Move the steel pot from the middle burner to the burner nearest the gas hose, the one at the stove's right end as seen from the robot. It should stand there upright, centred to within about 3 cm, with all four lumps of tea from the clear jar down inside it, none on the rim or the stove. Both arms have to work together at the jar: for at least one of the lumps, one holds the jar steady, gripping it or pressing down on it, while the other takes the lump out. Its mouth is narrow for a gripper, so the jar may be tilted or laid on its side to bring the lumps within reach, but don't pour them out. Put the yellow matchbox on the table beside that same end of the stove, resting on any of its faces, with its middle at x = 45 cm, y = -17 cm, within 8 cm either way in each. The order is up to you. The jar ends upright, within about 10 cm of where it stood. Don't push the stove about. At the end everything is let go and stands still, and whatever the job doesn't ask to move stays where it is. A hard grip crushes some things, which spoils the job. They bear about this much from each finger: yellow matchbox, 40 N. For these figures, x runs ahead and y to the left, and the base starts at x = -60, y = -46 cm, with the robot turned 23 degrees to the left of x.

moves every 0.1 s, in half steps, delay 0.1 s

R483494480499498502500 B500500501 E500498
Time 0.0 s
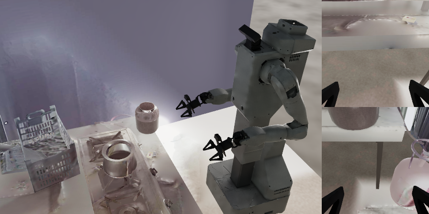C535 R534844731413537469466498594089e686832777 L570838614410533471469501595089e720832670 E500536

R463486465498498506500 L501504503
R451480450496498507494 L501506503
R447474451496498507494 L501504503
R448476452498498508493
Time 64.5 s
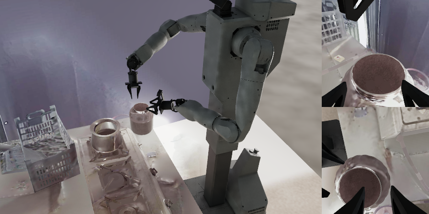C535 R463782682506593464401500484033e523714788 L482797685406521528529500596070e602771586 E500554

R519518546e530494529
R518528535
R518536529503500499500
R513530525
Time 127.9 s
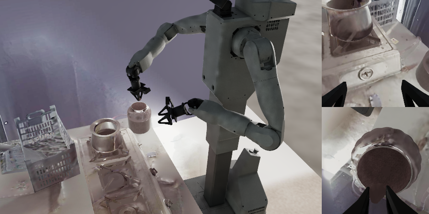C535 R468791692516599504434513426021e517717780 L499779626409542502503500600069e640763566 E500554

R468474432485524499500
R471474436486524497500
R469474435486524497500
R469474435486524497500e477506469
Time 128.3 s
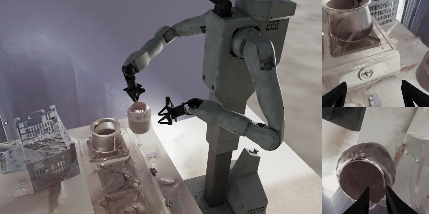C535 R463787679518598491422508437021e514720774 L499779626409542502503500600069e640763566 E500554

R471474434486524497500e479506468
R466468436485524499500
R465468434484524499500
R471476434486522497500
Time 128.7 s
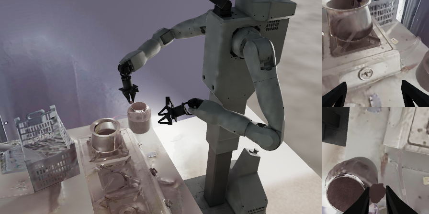C535 R457781667516596478413504451021e510722768 L499779626409542502503500600069e640763566 E500554

R473480434486522497500
R474480432488520498500
R471480434488518498500
R468484432490516499500
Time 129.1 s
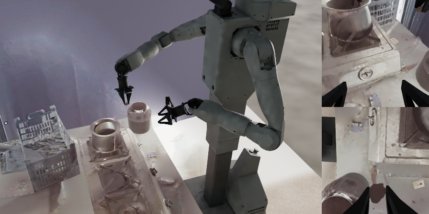C535 R451776654513594467406501465021e508725760 L499779626409542502503500600069e640763566 E500554

R470486431492514497500
R469484429494512500500
R465482427493510502500
R463484429495508503500
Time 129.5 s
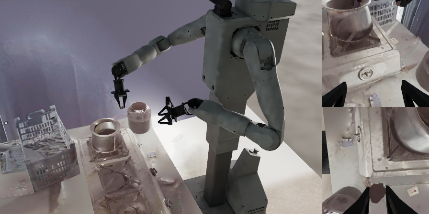C535 R446774642511592462403501474021e505728750 L499779626409542502503500600069e640763566 E500554

R464490431497506501500
R463490429
R463492429499502504500
R463492429e482502420
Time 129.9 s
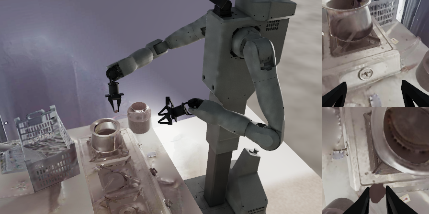C535 R439772630508591460402500479021e501729737 L499779626409542502503500600069e640763566 E500554

R466494430
R470498427499500502500
R465494427
R468504430501500504500
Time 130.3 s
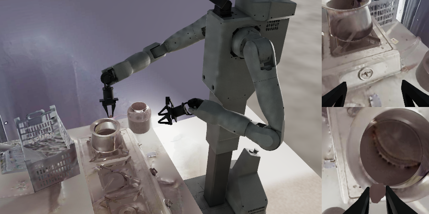C535 R432772617507592461402499480021e498728723 L499779626409542502503500600069e640763566 E500554

R473514434
R485534442
R492548449
R499558458
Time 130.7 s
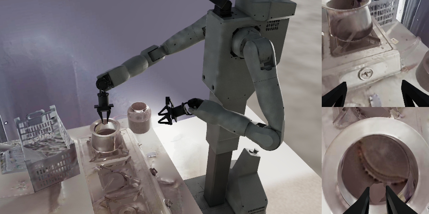C535 R427775605504592460402496480021e496727709 L499779626409542502503500600069e640763566 E500554

R504562468
R506544481
R505540485
R501536484
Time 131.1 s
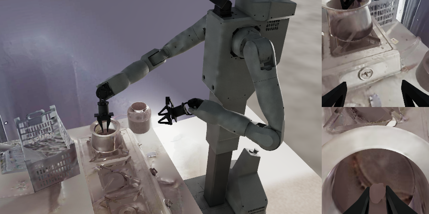C535 R428785600505592461402496480021e498729701 L499779626409542502503500600069e640763566 E500554

R501536484
R506526483
R504524487
R501520490
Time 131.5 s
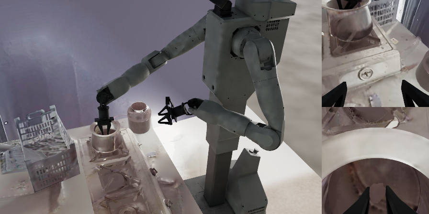C535 R428790597505592461402496480021e500730697 L499779626409542502503500600069e640763566 E500554

R500520494
R501518492
R501518492
R503518492
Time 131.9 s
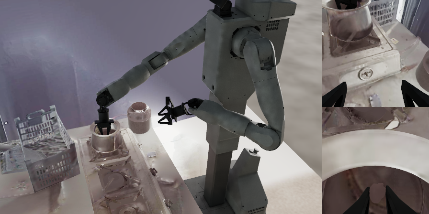C535 R427793596504592461402496480021e500730695 L499779626409542502503500600069e640763566 E500554

R503516492
R501512496
R501506498
hold
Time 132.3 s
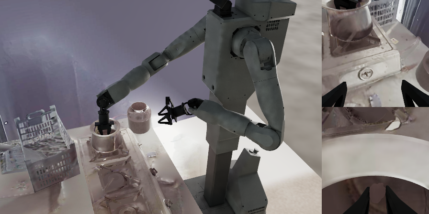C535 R428795595505592461402496480021e501730693 L499779626409542502503500600069e640763566 E500554

hold
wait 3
R500502500500500500514
R500502500500500500513
R500502500500500500509
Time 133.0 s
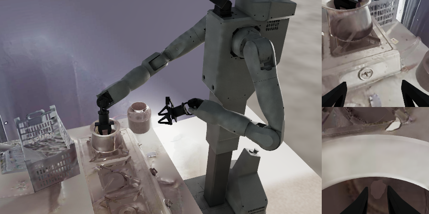C535 R428795595505592461402496480029e501730693 L499779626409542502503500600069e640763566 E500554

hold
hold
hold
R499484508
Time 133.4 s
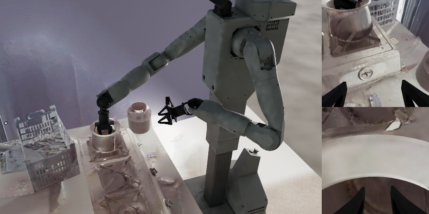C535 R428795595505592461402496480033e501730693 L499779626409542502503500600069e640763566 E500554

R497466516
R496436530
R490422549
R487414557
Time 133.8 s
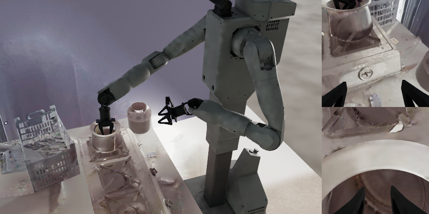C535 R430789597506592461402497478033e500730698 L499779626409542502503500600069e640763566 E500554

R485412558
R497430560
R510450565
R522478573499500497500
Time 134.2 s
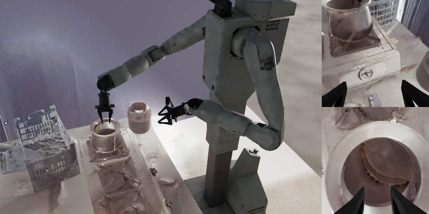C535 R429772607504592461402496479033e496727712 L499779626409542502503500600069e640763566 E500554

R531498578
R536516582
R541518581502500494500
R538512576
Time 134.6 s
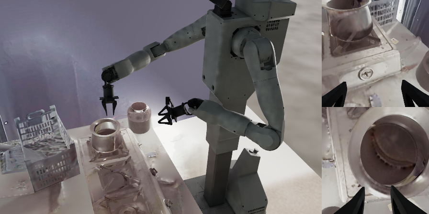C535 R436770622506591460403497478033e499729729 L499779626409542502503500600069e640763566 E500554

R534506575499500497500e530520573
R534506577e533518572
R538516576501500496500
R539524578
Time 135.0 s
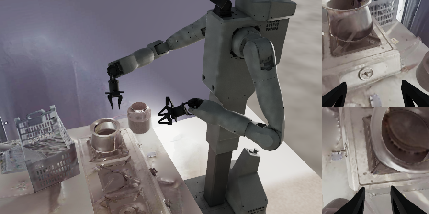C535 R441769633507591458403497478033e503731741 L499779626409542502503500600069e640763566 E500554

R536518575
R534516577
R531516578503502497500
R531520578
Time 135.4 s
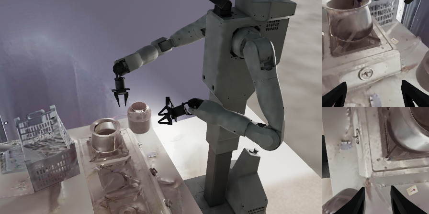C535 R448772647509591459403499478033e509731754 L499779626409542502503500600069e640763566 E500554

R532520576503504499500
R532522576
R531526578504504499500
R531528578507504498500
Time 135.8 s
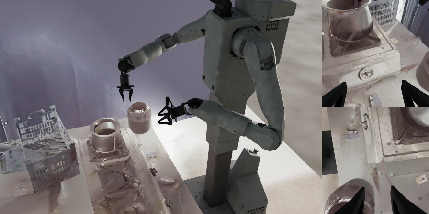C535 R453775660508591460402500480033e516730767 L499779626409542502503500600069e640763566 E500554

R532526576504504499500
R530524575504504499500e546492558
R531526578504504499500e547490556
R535530573505502497500
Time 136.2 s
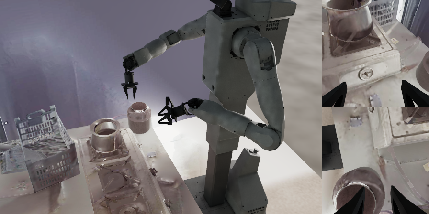C535 R458778674506592462401500483033e524727778 L499779626409542502503500600069e640763566 E500554

R537530573504502499500
R532528574504504499500
R532526574504504499500
R519520551
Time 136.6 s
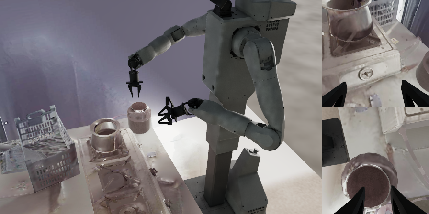C535 R464783687506593464401500485033e532724788 L499779626409542502503500600069e640763566 E500554

R517526537
R514530528503500499500
R516532528
R511524525
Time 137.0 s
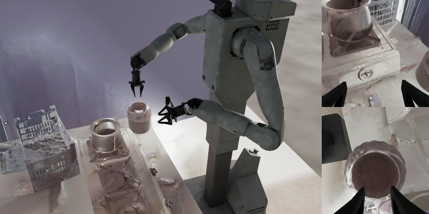C535 R466788694505594465401500485033e536721792 L499779626409542502503500600069e640763566 E500554

R508524515
R502522507
R501520504
R499520504
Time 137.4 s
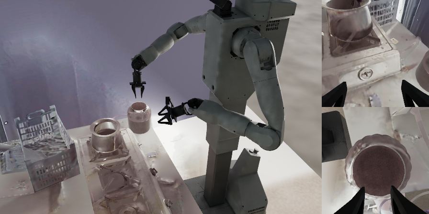C535 R467791696505594466401500486033e537721793 L499779626409542502503500600069e640763566 E500554

R503520499
R504522499
R504520499
R502514501
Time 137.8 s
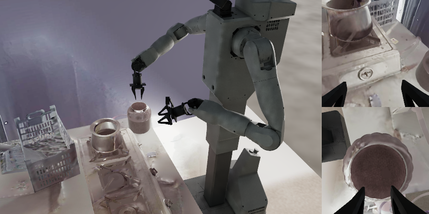C535 R467794696505594466401500486033e537722793 L499779626409542502503500600069e640763566 E500554

R502508501
R502504501
R500504500
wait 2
R501506498503486503492
R501510496509470505492
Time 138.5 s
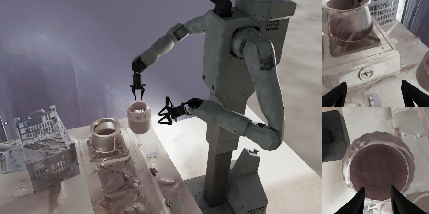C535 R467796697506594466401500484032e537722792 L499779626409542502503500600069e640763566 E500554

R503510492509464505500
R487496487506464508500
R486494491507466511500
R490500492508466509500
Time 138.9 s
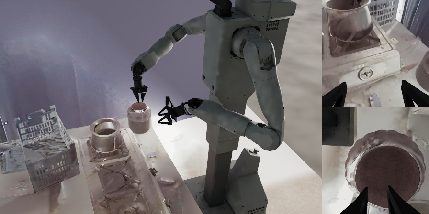C535 R469799696510596474408499460025e534723790 L499779626409542502503500600069e640763566 E500554

R499506491508464507500
R497506489508462507500
R495504490508462507500
R490502491508464507500
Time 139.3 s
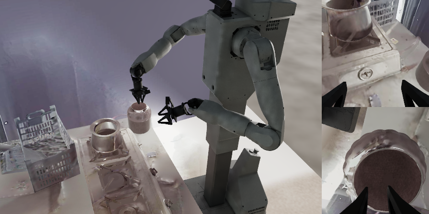C535 R470800696511598484422498437025e531724787 L499779626409542502503500600069e640763566 E500554

R490504492510464509500
R494508492511464512500
R496510492513468513500
R496510492511472512500
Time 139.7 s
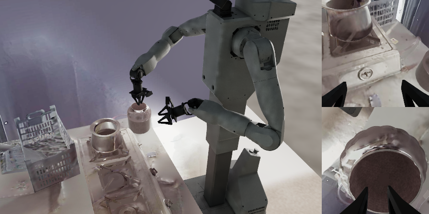C535 R469803695507600494441499419025e528724784 L499779626409542502503500600069e640763566 E500554

R495508490510476514500
R494508492510480516500
R496510494510486516500
R497512497510490516500
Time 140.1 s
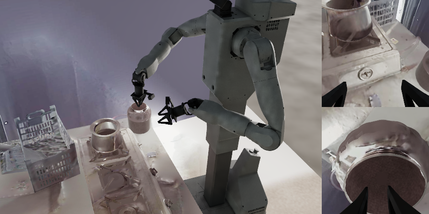C535 R468805695497600503454502411025e527725782 L499779626409542502503500600070e640763566 E500554

R495516496510496520500
R495518496510500522500e511520493
R499518496506500519500e513522494
R503516497504500512500
